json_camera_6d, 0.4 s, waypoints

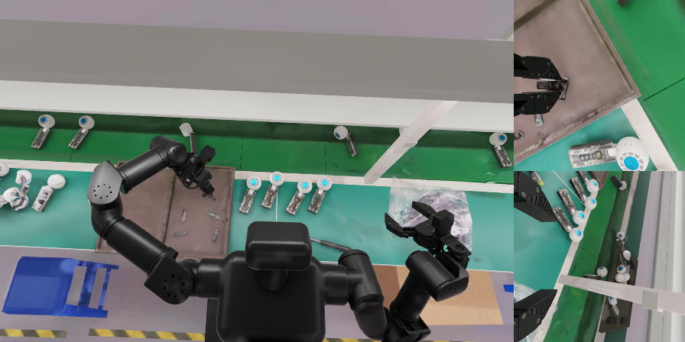R 488 128 1042, -32 -45 83, 93 -34 17, 108. L -213 81 1270, 6 43 90, 83 48 -28, 18. Camera 1276, 1 -39 -92
{"right": {"position": [0.488, 0.128, 1.042], "rotation": [-0.202, -0.824, -0.529, 0.925, -0.337, 0.172], "gripper": 0.108}, "left": {"position": [-0.213, 0.081, 1.270], "rotation": [0.555, -0.763, 0.331, 0.830, 0.480, -0.285], "gripper": 0.018}}

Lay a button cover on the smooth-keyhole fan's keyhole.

{"right": {"position": [0.488, 0.128, 1.042], "rotation": [-0.202, -0.824, -0.529, 0.925, -0.337, 0.172], "gripper": 0.108}, "left": {"position": [-0.053, 0.095, 1.243], "rotation": [0.518, -0.789, 0.331, 0.830, 0.370, -0.417], "gripper": 0.005}}
